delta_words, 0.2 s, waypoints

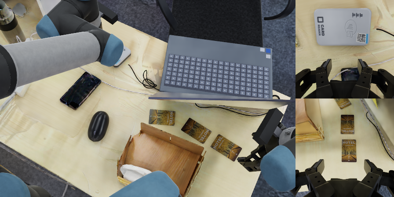R 278 862 301, -35 90 25, 58 0 82, 80. L -176 907 652, 0 100 -1, 77 0 -64, 53. Camera 984, 0 88 47, 100 0 0

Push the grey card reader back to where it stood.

R right 0 tipaway 0 open 1 L left 11 up 96 near 32 tipaway 1 open 32
